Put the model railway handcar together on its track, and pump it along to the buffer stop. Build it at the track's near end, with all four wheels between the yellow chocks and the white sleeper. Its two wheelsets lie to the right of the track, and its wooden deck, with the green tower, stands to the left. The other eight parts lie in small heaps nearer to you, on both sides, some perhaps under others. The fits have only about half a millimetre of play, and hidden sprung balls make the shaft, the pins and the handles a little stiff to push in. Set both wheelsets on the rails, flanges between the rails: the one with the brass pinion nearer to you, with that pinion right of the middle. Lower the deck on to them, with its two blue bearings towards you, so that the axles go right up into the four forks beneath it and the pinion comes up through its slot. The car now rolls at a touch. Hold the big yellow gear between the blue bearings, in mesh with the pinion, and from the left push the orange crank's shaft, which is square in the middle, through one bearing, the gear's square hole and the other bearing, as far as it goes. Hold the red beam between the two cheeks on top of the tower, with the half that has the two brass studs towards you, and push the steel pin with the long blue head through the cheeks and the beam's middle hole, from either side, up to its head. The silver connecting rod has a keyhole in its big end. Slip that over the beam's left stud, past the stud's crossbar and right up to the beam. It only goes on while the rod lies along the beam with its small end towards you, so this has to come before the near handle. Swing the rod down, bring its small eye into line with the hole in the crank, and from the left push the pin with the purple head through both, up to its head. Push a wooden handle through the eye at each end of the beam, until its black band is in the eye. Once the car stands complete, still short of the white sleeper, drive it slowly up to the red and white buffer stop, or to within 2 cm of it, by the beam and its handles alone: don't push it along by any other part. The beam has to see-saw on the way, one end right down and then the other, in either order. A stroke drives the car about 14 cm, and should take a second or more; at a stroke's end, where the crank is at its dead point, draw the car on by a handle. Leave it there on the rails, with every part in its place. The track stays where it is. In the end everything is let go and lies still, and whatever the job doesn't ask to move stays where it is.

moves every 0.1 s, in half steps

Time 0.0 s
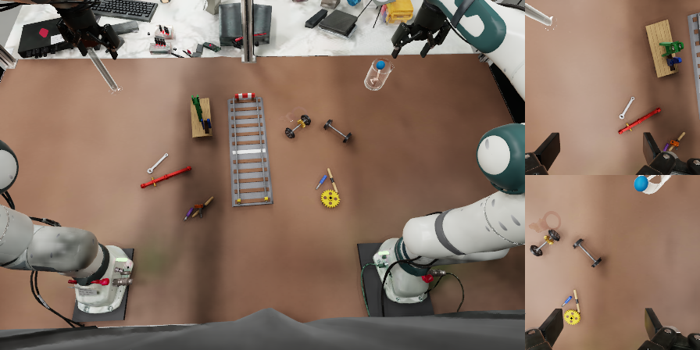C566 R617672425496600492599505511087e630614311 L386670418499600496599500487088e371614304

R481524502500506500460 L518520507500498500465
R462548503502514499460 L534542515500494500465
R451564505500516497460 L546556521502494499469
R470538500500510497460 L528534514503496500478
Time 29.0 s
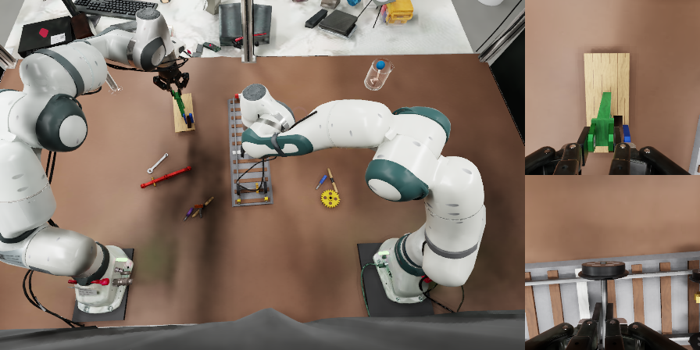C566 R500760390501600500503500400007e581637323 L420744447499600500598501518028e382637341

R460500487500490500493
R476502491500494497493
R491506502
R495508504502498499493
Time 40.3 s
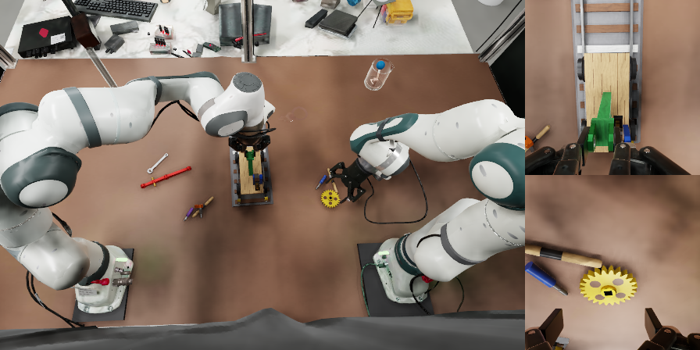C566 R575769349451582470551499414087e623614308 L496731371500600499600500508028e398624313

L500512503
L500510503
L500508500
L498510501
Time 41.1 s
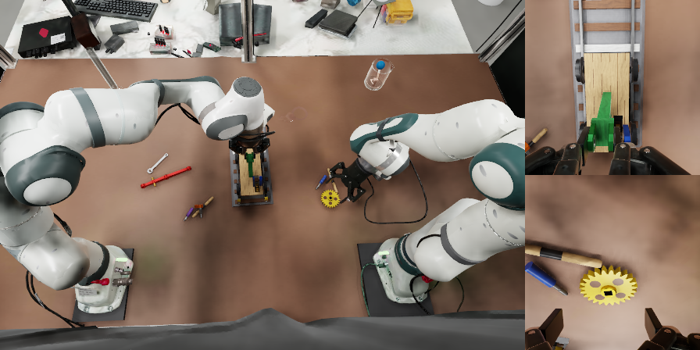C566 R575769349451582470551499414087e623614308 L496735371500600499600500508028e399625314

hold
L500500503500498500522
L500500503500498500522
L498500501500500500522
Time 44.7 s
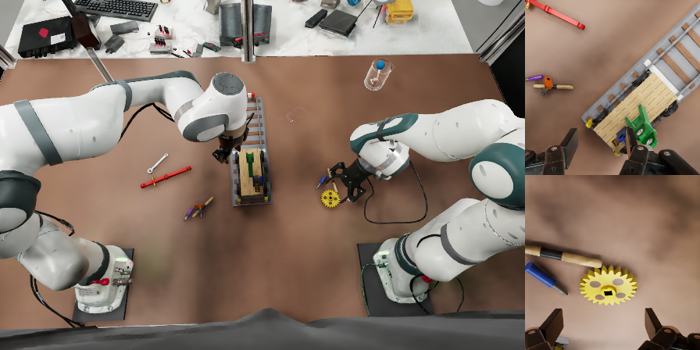C566 R575769349451582470551499414087e623614308 L480720363494600503560501580055e388616299

L474498482502464496500
L475500481501464494500
L474500482501462494500
L474500482499462496500
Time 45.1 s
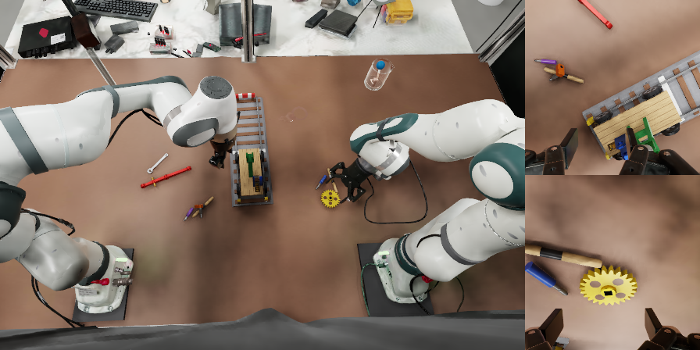C566 R575769349451582470551499414087e623614308 L476720360496600502539499592055e384614295

L475500484498462494500
L474500482498462494500
L472500483497462492500
L475498481497464492500
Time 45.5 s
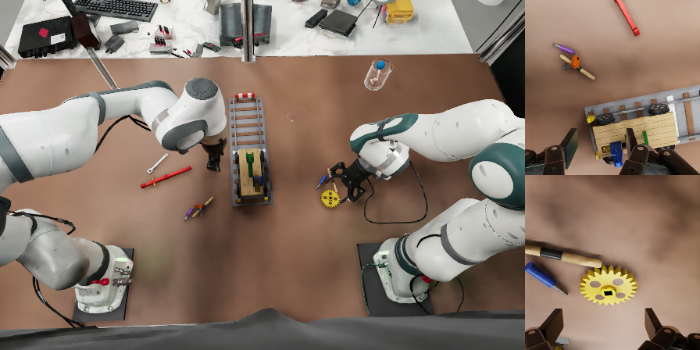C566 R575769349451582470551499414087e623614308 L470720357499600500508500600055e380613289

L475500484496464491500
L475500484496464491500
L475500484493464490500
L475500484493464490500
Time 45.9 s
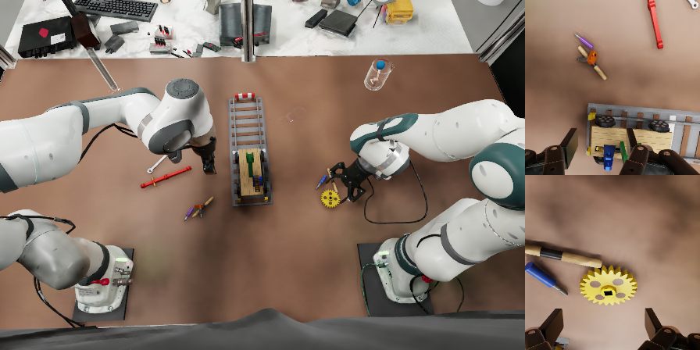C566 R575769349451582470551499414087e623614308 L465720354505600496481505598055e375612284

L477500483491464492500
L477504483490464490500
L477506483490464490500
L476520485489464488500
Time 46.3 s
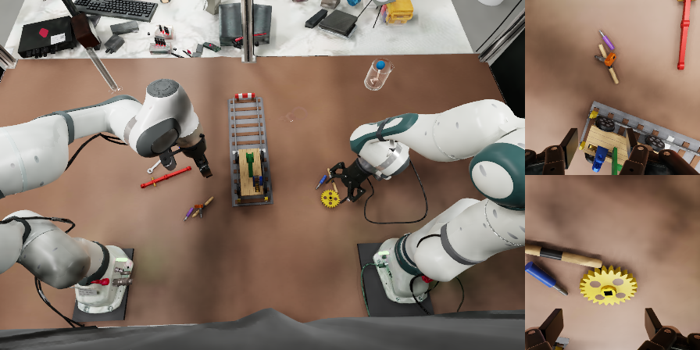C566 R575769349451582470551499414087e623614308 L460721351512599491456513589055e372612279

L477532483489464488500
L478552484486466488500
L476560485487466490500e508500491
L479566486484466489500e516500501
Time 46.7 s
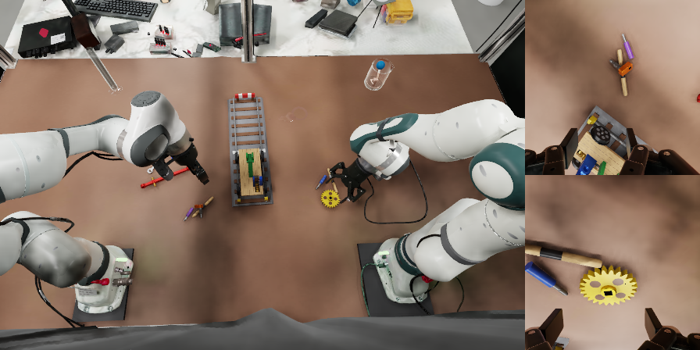C566 R575769349451582470551499414087e623614308 L455732348522597486436525572055e371612278

L482566486484466489500
L491540492490482493500
L490540493490482493500
L487546490484472492500
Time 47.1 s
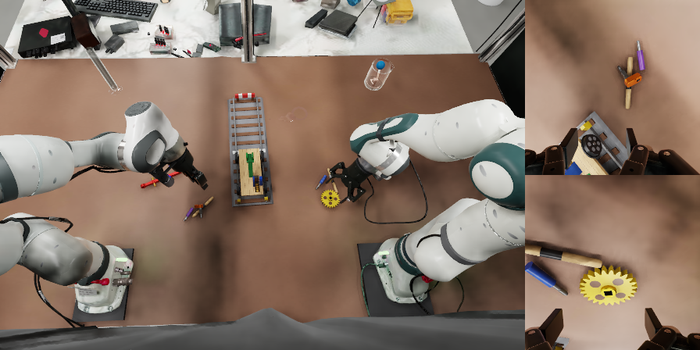C566 R575769349451582470551499414087e623614308 L452742346529594481425535557055e373612281

L486544491490482493500
L488544494491482494500
L492544489484472492500
L484542492488482494500
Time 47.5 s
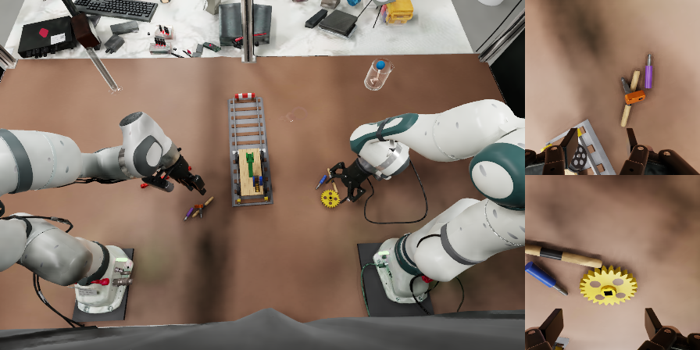C566 R575769349451582470551499414087e623614308 L449752343536590477419543540055e376612287

L486540498491486494500
L496528495488480494500
L487542490485480494500
L490528497493490498500
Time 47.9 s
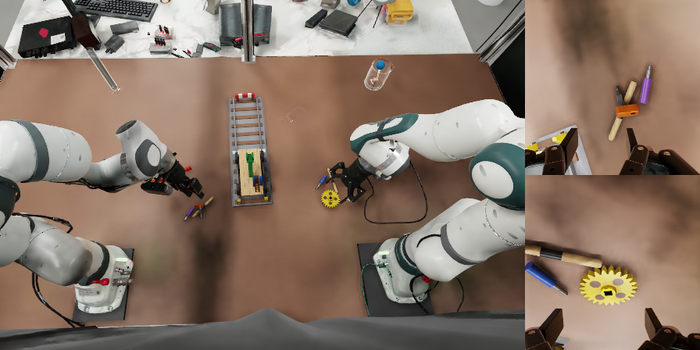C566 R575769349451582470551499414087e623614308 L447759342541587473416548527055e378613294

L497514500495492496500
L494514499495490496500
L489524496492490496500
L492518499495492496500
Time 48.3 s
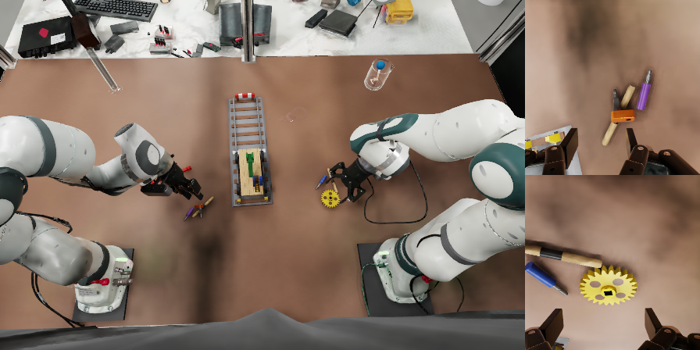C566 R575769349451582470551499414087e623614308 L446763341544585472416550519055e380614297

L497512500496494498500
L497512500496494498500
L494514499494494499500
L494514499496494498500
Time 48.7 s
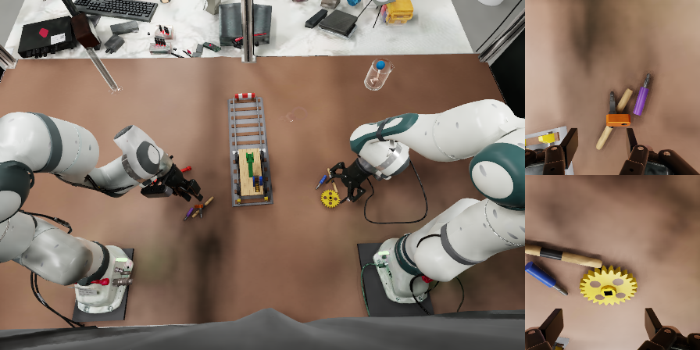C566 R575769349451582470551499414087e623614308 L445765341546584471415551514055e381614300

L497506500
hold
hold
hold
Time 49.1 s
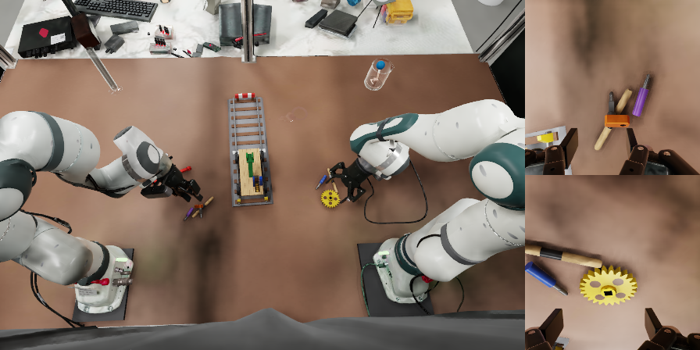C566 R575769349451582470551499414087e623614308 L445766341547584471415552513055e381614301

hold
hold
hold
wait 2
R498516497 L500516497497502500490
